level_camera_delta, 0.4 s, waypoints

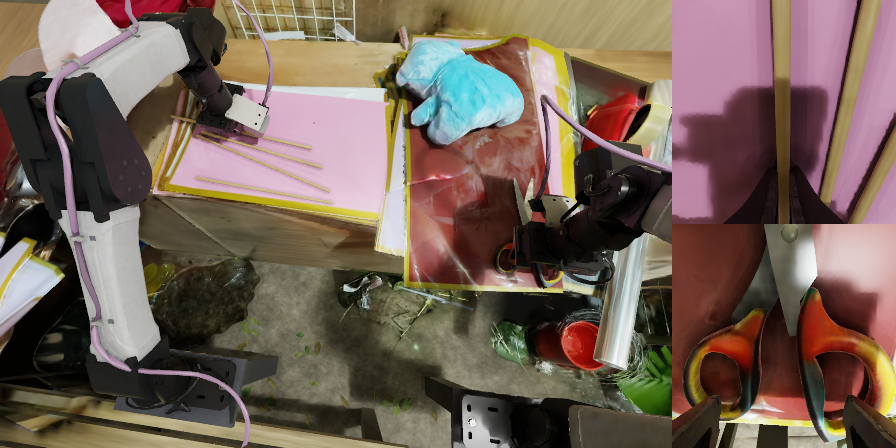R 316 545 138, 0 100 -1, 99 0 -16, 61. L -253 545 446, 2 100 10, -29 10 -95, 5. Camera 585, -5 93 37, 100 6 0

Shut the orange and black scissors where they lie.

R499500500500500500499 L520445499499500499495
